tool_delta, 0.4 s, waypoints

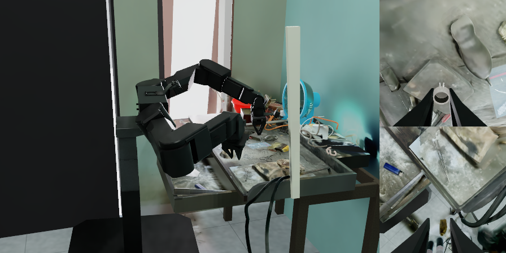R 171 667 1504, 17 94 30, 88 -1 -47, 27. L 343 775 2040, 9 100 -1, -4 0 -100, 20. Base. Camera 806, 0 34 94, 100 0 0

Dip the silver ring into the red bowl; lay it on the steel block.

R500500500500500500501 L500501500500500500515 B500500500
